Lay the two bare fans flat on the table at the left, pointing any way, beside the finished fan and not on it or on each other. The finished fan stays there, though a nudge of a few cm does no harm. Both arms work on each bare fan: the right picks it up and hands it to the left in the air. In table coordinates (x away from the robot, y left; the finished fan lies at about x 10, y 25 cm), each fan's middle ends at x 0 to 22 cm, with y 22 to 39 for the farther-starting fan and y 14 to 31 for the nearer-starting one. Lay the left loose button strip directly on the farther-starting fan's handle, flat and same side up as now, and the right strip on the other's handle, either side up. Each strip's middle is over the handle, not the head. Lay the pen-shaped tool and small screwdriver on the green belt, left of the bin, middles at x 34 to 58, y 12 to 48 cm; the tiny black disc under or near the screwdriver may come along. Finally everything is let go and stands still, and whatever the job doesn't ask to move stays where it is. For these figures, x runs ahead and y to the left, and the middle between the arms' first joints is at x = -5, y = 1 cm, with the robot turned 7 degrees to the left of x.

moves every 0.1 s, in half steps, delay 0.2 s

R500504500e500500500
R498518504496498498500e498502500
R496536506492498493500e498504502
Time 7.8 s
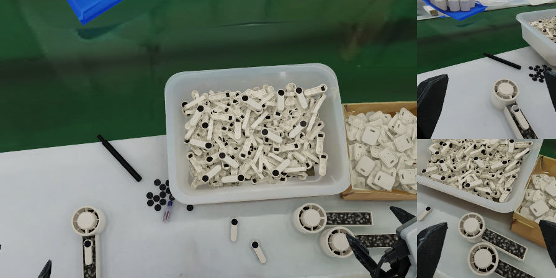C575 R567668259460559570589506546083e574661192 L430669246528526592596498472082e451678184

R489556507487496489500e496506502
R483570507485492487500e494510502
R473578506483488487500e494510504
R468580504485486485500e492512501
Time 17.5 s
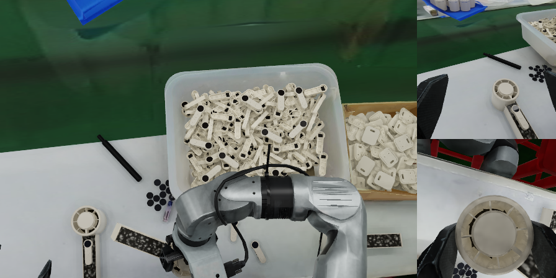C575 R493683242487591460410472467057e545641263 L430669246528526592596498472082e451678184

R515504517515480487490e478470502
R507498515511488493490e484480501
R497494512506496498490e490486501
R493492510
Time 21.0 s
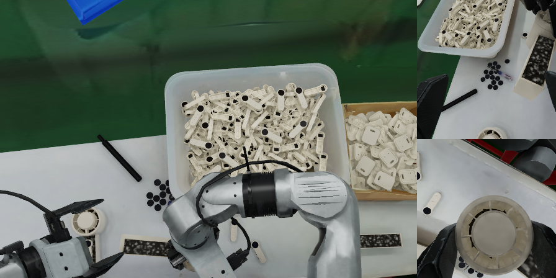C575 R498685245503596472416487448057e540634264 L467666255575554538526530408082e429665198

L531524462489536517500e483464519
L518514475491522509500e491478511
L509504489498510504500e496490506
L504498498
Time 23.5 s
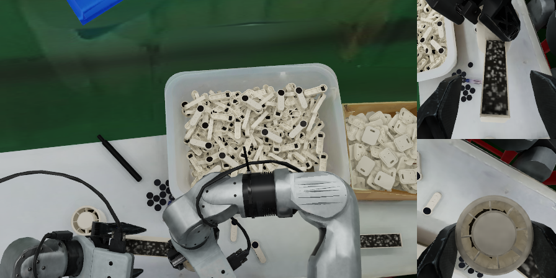C575 R498685245503596472416487448057e540634264 L477673247570571508488523403056e423654205

R504502498 L510534503
R506506496 L512532505
R504502498 L506528506
L504522506
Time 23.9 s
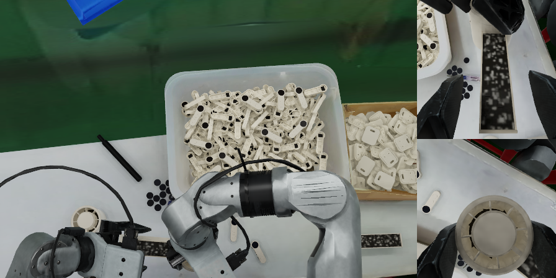C575 R497685245502596472416487447057e539630264 L478678248566575506484521404055e422650207

L504516504
Re494488500 L502510504502500500460
Re494488500 L502504504502500500460
R504504500 L500502504502500500471
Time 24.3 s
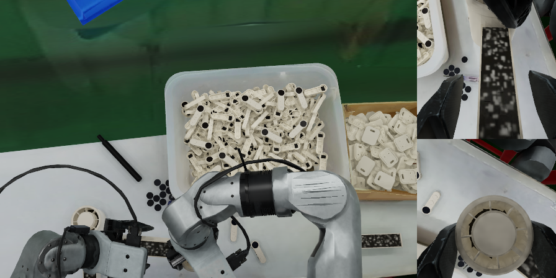C575 R497685245502596472416487448057e539630264 L478681249566575505485521403048e422651207

R502504500 L500502502502500500486
L500500502502500500486
L500500502502500500486
R502502500500500498525
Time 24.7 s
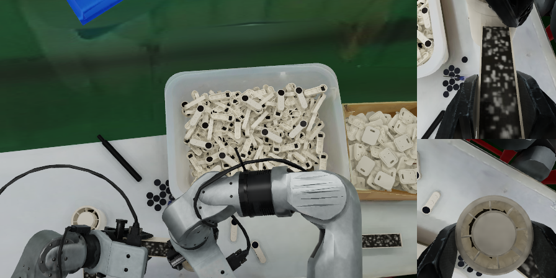C575 R497685245502596472416487448057e538628264 L478682249566575506485521403027e423652207

R502502500500500498525
R502502500500500498518
R504502500
R504502500
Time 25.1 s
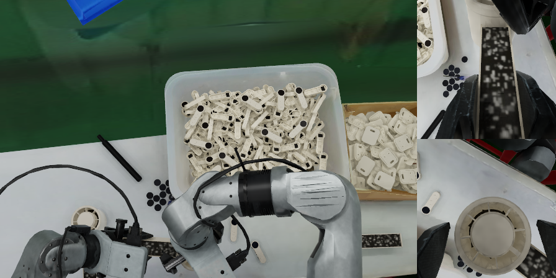C575 R497685245502596472416487448079e538628264 L478682249566575506485521403027e423652207

R504502500
R504502500
R504496500
R506488498
R508484499 Le498488502
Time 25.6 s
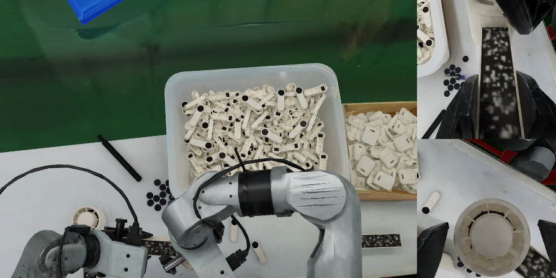C575 R497685245502596471416487448080e538628263 L478682249566575506485521403027e423652207

R508484497 Le496486502
R506486496
R506486496 L504500498
R504488498
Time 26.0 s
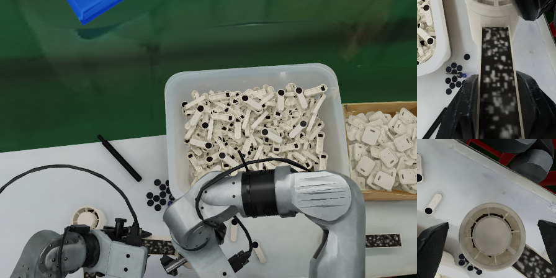C575 R498682244502596471416486448080e539626263 L478682249565576507484523404027e422650207

R504488498
R504490498e500480496
R506490498e500480496
R506494498
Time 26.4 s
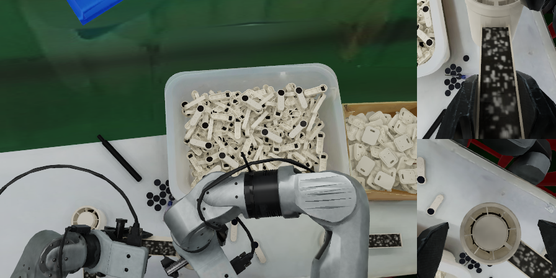C575 R498680244502596472416487448080e540624263 L478682249565575507484522404027e422650207

R506494496
R506492498 Le498486500
R506494498 Le498486500
R508496499498504498500
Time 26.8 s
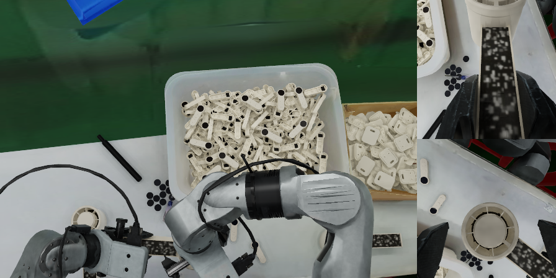C575 R499678243503596472416487448080e540622262 L478682249565575507485522404027e422650207

R510496499494510496500
R512496501494514496500
R512498501494514494500
R508500501496508496500
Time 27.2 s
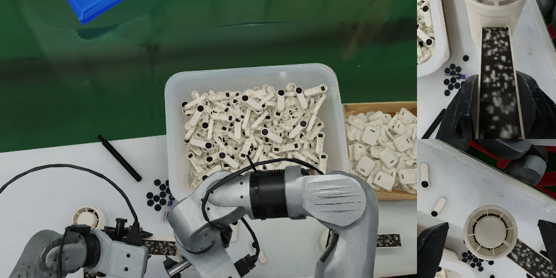C575 R500676243502595469414486451080e541621262 L478682249565575507485522404027e422648208

R506502500
R504502502
R504502502e498492498
R504504502e496492498
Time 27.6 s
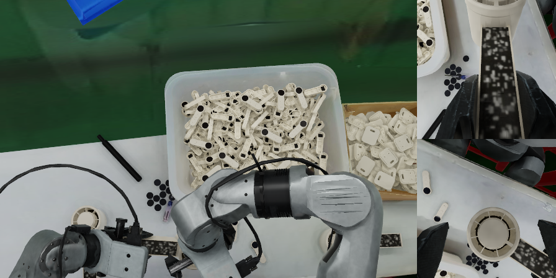C575 R500676242502595467412486455080e543621262 L478682249565575507485522404027e422648208

R504504502
R504504502
hold
hold
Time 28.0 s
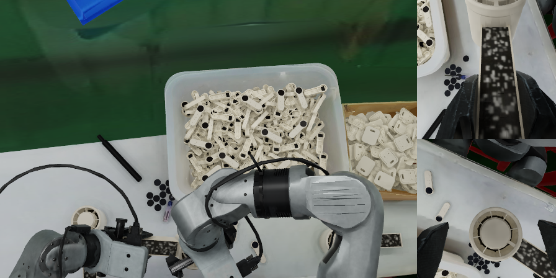C575 R501676243502595468412487454080e542619262 L478682249565575507485522404027e422648208

hold
hold
hold
hold
hold
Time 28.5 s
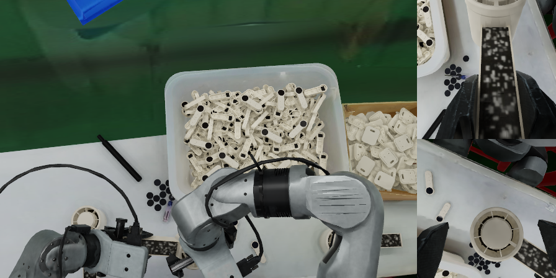C575 R501676243503595468412487455080e542619262 L478682249565575507485522404027e422649207

L500498506502496498490e500504498
L498492526505482486490e505520490
L490486553508462473490e510540479
L468484580509440459490e519560465
L435488595510422453490e528568452
L393498594508404448490e539570439
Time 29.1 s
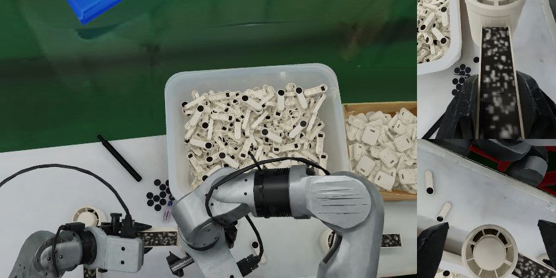C575 R501676243503595468412487455080e542619262 L478681253570570514495524403027e423652206

L352516575504392452490e550564427
L321536539499384458490e558552420
L305554500492386467490e562538422
L316560462490398475490e559524430
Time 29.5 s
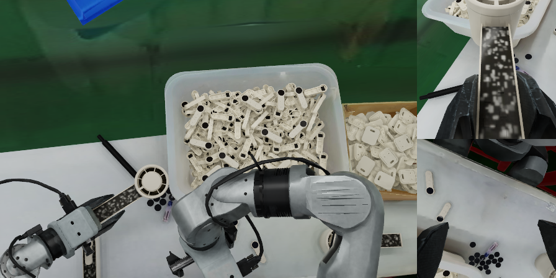C575 R501676243503595468412487455080e542619262 L459684268565545561561516422027e431665194

L350552447491418483490e550514446
L403536453493448491490e533506464
L456512475498476498490e515500483
L487498491502494500490
